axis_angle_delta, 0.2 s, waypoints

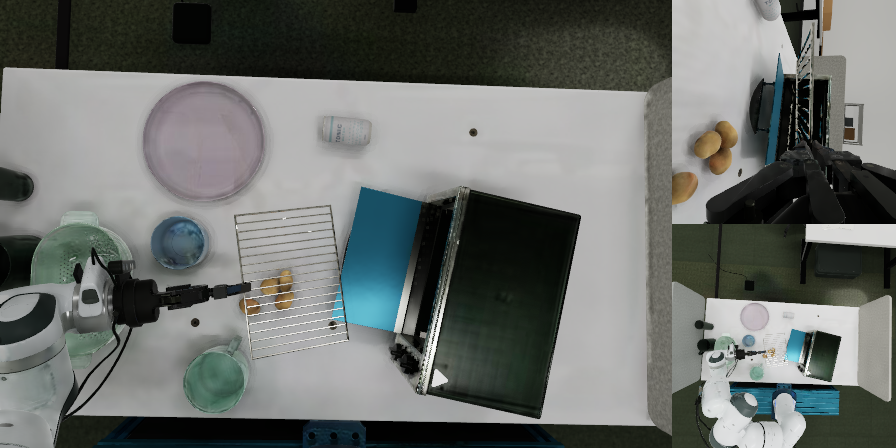R 416 175 167, 13 -97 -21, 6 -21 98, 4. Camera 504 28 935, 4 -2 -100, 2 -100 3

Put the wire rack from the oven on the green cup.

position: -8.7 6.9 -0.4; rotation: -0.03 -0.10 0.99 20.4; gripper: 0.0
